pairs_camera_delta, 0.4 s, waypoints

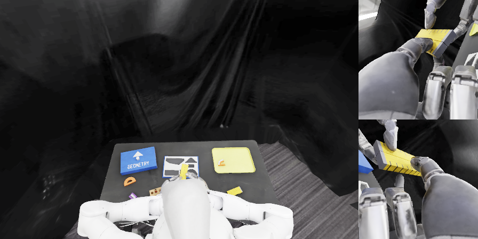R 45 340 1079, -85 -52 5, 6 -19 -98, 27, tips -45 -79 198, -43 -114 198, -22 -77 99, -3 -78 93, 16 -85 82. L 10 354 1073, 84 -52 17, -7 21 98, 9, tips -44 82 193, -45 99 191, -28 75 100, -8 77 94, 9 86 86. Camera 1231, -3 -66 -75

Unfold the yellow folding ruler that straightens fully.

R: position x=-9 y=-5 z=+1 rotation rx=-0.1 ry=+0.0 rz=+0.1 grip=+1 | L: position x=+0 y=+0 z=+0 rotation rx=+0.1 ry=-0.1 rz=-0.1 grip=-9 ring ring_x=+0 ring_y=+0 ring_z=+0
